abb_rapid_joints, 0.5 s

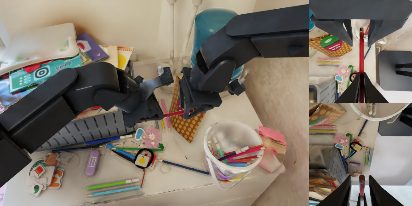R joints 61 164 -41 -82 81 -40 -33, 471 -58 270, 0 28 -96, -100 -1 0, 29. L joints 78 -30 -77 85 83 -35 -58, 466 10 274, 2 -64 -77, -100 -3 0, 7. Camera 114 82 765, 62 -11 -78, -17 -98 0
T_ROB_R: MoveAbsJ [61.3,163.6,-41.5,-81.8,80.7,-40.0,-33.2], vmax, fine, tool0;
T_ROB_R: g_MoveTo 29.3;
T_ROB_L: MoveAbsJ [78.1,-30.0,-76.7,85.1,83.5,-35.2,-58.0], vmax, fine, tool0;
T_ROB_L: g_MoveTo 6.5;

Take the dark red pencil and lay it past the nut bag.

T_ROB_R: MoveAbsJ [61.3,163.7,-41.5,-81.8,80.3,-40.4,-33.6], vmax, fine, tool0;
T_ROB_R: g_MoveTo 5.8;
T_ROB_L: MoveAbsJ [78.1,-30.0,-76.7,85.1,83.5,-35.3,-58.0], vmax, fine, tool0;
T_ROB_L: g_MoveTo 0.0;
